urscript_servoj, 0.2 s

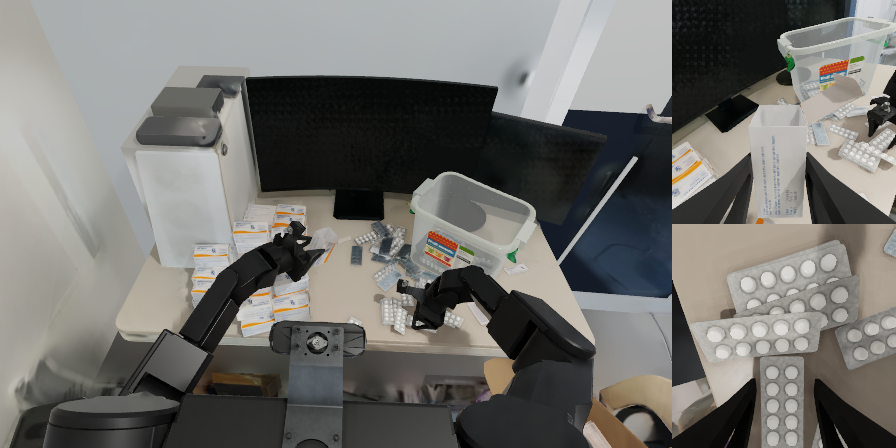R joints -51 31 64 -48 -35 54 37, 508 -224 14, 9 33 -94, 96 -29 -1, 45. L joints 31 -18 -27 87 26 -24 -30, 552 45 230, 68 -68 -26, -73 -67 -16, 39. Camera -124 -22 945, 73 2 -69, 4 -100 1
servoj([-0.8863, 0.5405, 1.1101, -0.8411, -0.6044, 0.9505, 0.6456]) # right
rq_move(141) # right
servoj([0.5332, -0.3067, -0.4661, 1.5109, 0.4486, -0.4161, -0.5171]) # left
rq_move(156) # left

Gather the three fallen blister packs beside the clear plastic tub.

servoj([-0.8855, 0.5374, 1.1146, -0.8430, -0.5976, 0.9502, 0.6463]) # right
rq_move(140) # right
rq_move(161) # left
